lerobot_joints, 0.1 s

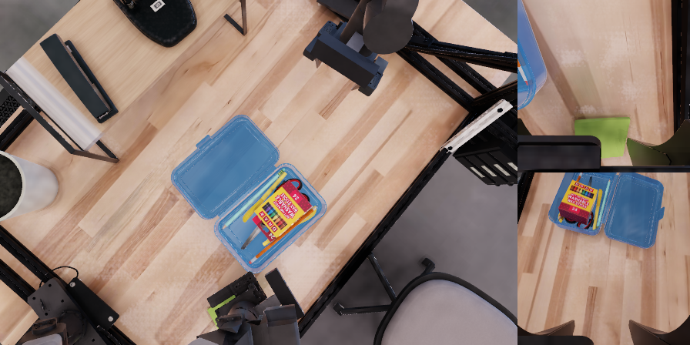R joints 14 61 39 -37 9 17, -86 -249 119, -8 53 -85, 99 11 -2, 74. L joints -32 114 70 -43 6 -24, -239 250 18, -12 3 -99, -94 31 12, 74. Camera -113 19 723, 3 -5 -100, -76 -64 1
{"right_j1.pos": 14.4, "right_j2.pos": 61.1, "right_j3.pos": 39.4, "right_j4.pos": -37.4, "right_j5.pos": 9.1, "right_j6.pos": 16.8, "right_grip.pos": 100, "left_j1.pos": -31.6, "left_j2.pos": 113.9, "left_j3.pos": 70.2, "left_j4.pos": -43.2, "left_j5.pos": 6.4, "left_j6.pos": -23.8, "left_grip.pos": 100}

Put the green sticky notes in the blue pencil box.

{"right_j1.pos": 14.8, "right_j2.pos": 60.3, "right_j3.pos": 38.6, "right_j4.pos": -37.4, "right_j5.pos": 10.0, "right_j6.pos": 16.7, "right_grip.pos": 100, "left_j1.pos": -31.6, "left_j2.pos": 113.9, "left_j3.pos": 70.2, "left_j4.pos": -43.2, "left_j5.pos": 6.4, "left_j6.pos": -23.8, "left_grip.pos": 100}
